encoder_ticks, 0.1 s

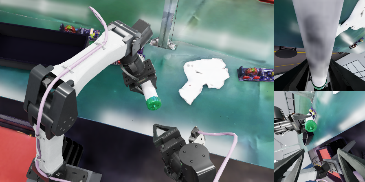R joints 38 34 34 -37 -5 83, 180 -72 200, 57 55 -61, -40 -46 -79, 79. L joints -21 120 103 -73 32 -52, 342 1 140, -19 -50 -84, 55 -77 33, 41. Camera 62 -32 799, 37 10 -92, 26 -97 0
2482,2438,2432,1624,1995,2997,79,1808,3410,3214,1218,2416,1451,41

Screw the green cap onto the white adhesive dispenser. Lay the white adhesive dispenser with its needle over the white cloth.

2489,2434,2447,1613,2023,3001,79,1768,3450,3238,1203,2346,1559,0
